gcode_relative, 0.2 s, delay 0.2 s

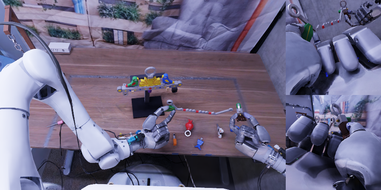R 387 -330 284, 77 30 56, -1 -87 49, 14, tips -45 -153 236, -44 -176 237, -19 -135 143, 4 -133 146, 21 -137 140. L 403 -72 269, 43 -61 66, -4 -75 -66, 22, tips -78 151 215, -80 184 217, -35 141 113, -14 141 110, 7 145 107. Camera 30 10 881, 58 4 -81, 6 -100 0

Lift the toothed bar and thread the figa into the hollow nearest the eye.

T1 G91 G1 X0.3 Y0.5 Z-0.4 A0.0 B0.0 C0.0 S0.0
T2 G91 G1 X-0.1 Y-0.2 Z0.4 A0.0 B0.0 C0.0 S0.0
